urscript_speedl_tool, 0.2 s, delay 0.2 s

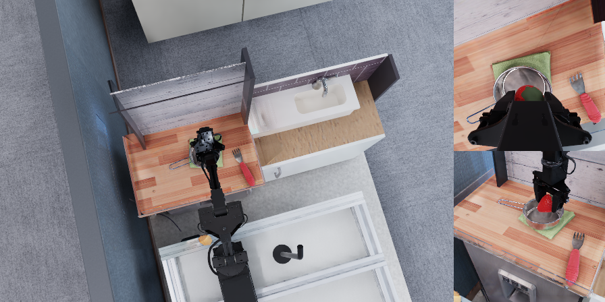R -53 1374 284, 0 100 -1, 100 0 -10, 41. Camera 1438, 0 98 20, 100 0 0

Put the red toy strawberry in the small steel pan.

speedl(in_tool([-0.001, 0.002, 0.038, 0.00, 0.01, 0.00]), a=5)
rq_move(125)
